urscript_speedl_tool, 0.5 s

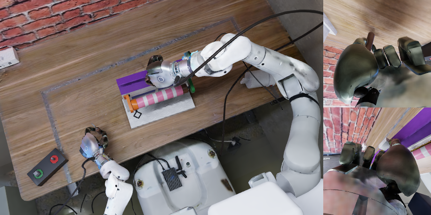R -18 997 458, -14 89 44, 94 -1 33, 31, tips 42 -141 239, 42 -184 241, 32 -140 150, 53 -143 142, 67 -149 120. L -281 1303 299, 13 71 69, -98 0 19, 18, tips -4 152 235, -5 181 234, 4 149 142, 22 153 132, 41 163 118. Camera 1357, 0 95 30, 100 0 0

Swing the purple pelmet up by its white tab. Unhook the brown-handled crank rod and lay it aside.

speedl(in_tool([0.002, -0.001, -0.004, 0.00, 0.01, 0.00]), a=5) # right
rq_move(89) # right
set_thumb([-0.008, 0.026, 0.007]) # right
set_index([-0.007, -0.028, 0.006]) # right
set_middle([0.000, 0.000, 0.000]) # right
set_ring([0.000, 0.000, 0.000]) # right
set_little([0.000, 0.000, 0.000]) # right
speedl(in_tool([0.001, -0.001, 0.002, 0.00, 0.00, 0.00]), a=5) # left
rq_move(255) # left
set_thumb([0.000, 0.000, 0.000]) # left
set_index([0.000, 0.000, 0.000]) # left
set_middle([0.000, 0.000, 0.000]) # left
set_ring([0.000, 0.000, 0.000]) # left
set_little([0.000, 0.000, 0.000]) # left
